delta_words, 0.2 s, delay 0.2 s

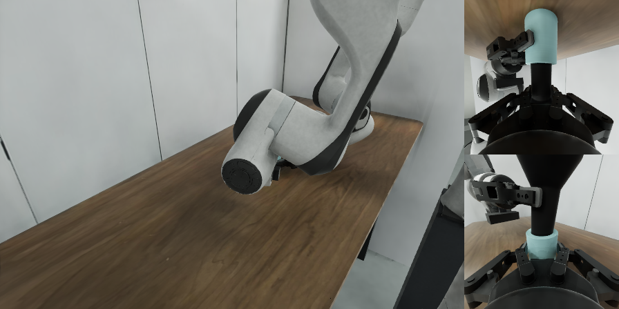R 104 404 706, -92 17 -36, -37 0 93, 59. L 101 308 706, 27 15 95, -96 0 27, 41. Camera 447, 0 48 88, 100 1 0

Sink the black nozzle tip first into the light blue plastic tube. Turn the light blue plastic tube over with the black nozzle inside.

R right 1 down 3 near 1 tipaway 0 close 40 L left 2 down 8 near 8 tipaway 6 tipright 2 close 40
